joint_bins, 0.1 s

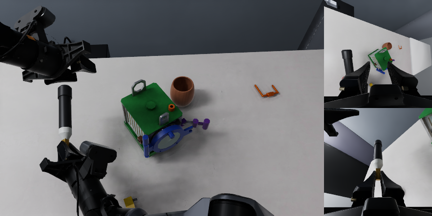R joints 79 134 -88 62 -49 13, 316 220 132, 85 50 -15, 19 -56 -81, 12. L joints -15 102 -102 -27 68 -6, 422 163 276, 39 -48 -79, -5 -86 50, 47. Camera -8 16 719, 59 -4 -81, -6 -100 0

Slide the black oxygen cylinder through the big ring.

127 116 147 122 131 132 0 127 127 131 119 126 126 122
